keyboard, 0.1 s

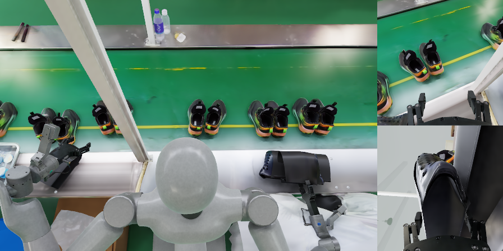R 558 1064 245, -15 -6 99, 8 99 8, 70. L -432 823 356, 27 58 77, 94 1 -33, 70. Camera 1185, 1 88 47, 100 -1 0

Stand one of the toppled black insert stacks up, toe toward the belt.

R> r2 w4
